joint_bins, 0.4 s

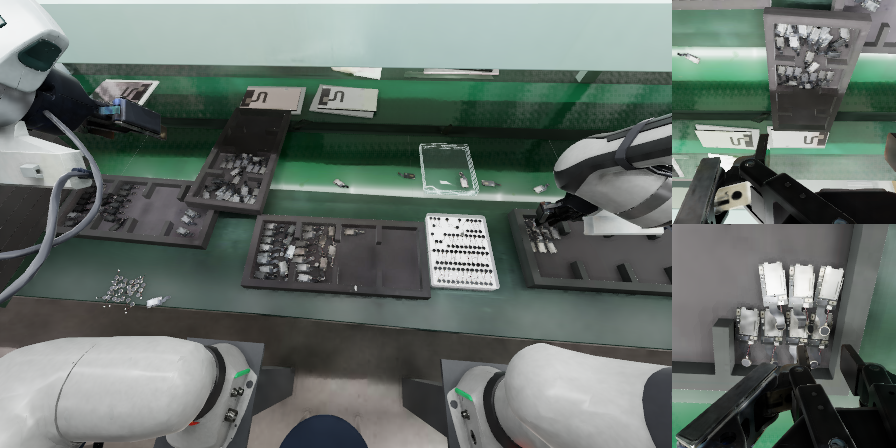R joints -26 5 2 -148 9 156 -38, 421 -492 71, 8 3 -100, -10 99 2, 30. L joints 4 -64 7 -159 1 127 9, 350 366 400, 51 -1 -86, 0 100 -2, 88. Camera 43 10 704, 47 7 -88, 8 -100 -3

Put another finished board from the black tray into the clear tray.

120 128 120 127 117 121 118 87 128 128 128 128 128 128 128 255
